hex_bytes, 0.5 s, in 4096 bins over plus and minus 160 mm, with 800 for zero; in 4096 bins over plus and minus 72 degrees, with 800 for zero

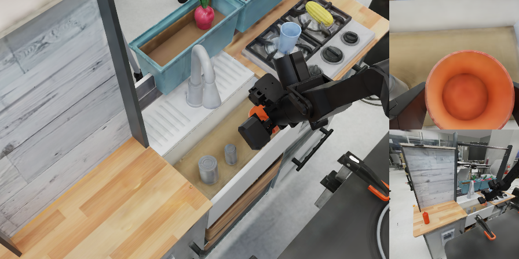R 153 824 512, -33 86 39, 73 -3 68, 54. Camera 966, 0 86 50, 100 0 0

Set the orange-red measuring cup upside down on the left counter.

8363E45A08527C579D62C
